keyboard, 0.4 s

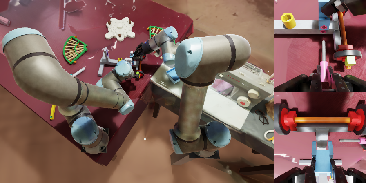R -39 869 724, -70 71 7, -11 -1 -99, 29. L -59 925 604, 6 90 44, 99 0 -12, 16. Camera 975, -1 88 47, 100 1 0

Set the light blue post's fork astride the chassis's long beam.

R> f4 x29 L> x15
